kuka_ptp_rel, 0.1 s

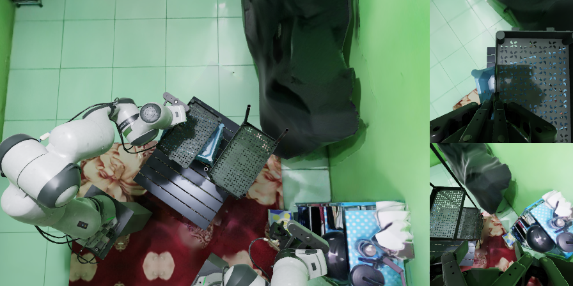R joints -2 -63 -9 -162 -6 128 -6, 354 -370 708, 48 -2 -88, -2 -100 1, 89. L joints 10 9 -17 -146 17 165 -20, 500 230 408, 20 0 -98, -4 -100 -1, 5. Camera 283 -116 1766, 17 11 -98, 53 -85 0

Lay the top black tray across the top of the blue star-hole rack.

L: PTP_REL {A1 -0.04, A2 0.06, A3 0.08, A4 0.04, A5 0.20, A6 0.05, A7 -0.17}
L: GRIP(36.1)
